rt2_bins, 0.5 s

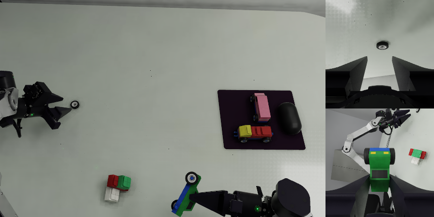R 160 -52 209, 14 99 -9, 23 -12 -96, 31. L 451 336 51, 48 -51 -72, 73 68 1, 46. Camera 23 16 885, 46 2 -89, 5 -100 1

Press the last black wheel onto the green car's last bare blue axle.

0 128 128 128 128 128 128 206 129 131 119 126 126 130 120
